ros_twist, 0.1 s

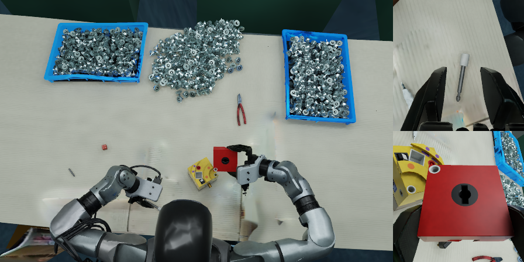R 283 -102 164, 27 82 -50, 81 9 58, 72. L 153 126 76, -29 -52 -81, -94 30 15, 34. Camera 42 -8 1158, 31 1 -95, 7 -100 1

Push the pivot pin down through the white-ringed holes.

right_twist: {linear: {x: -0.025, y: -0.059, z: -0.050}, angular: {x: 0.28, y: 1.19, z: -0.45}}
right_gripper: {position: 0.031}
left_twist: {linear: {x: -0.009, y: 0.047, z: -0.083}, angular: {x: 0.56, y: -0.73, z: -0.51}}
left_gripper: {position: 0.034}
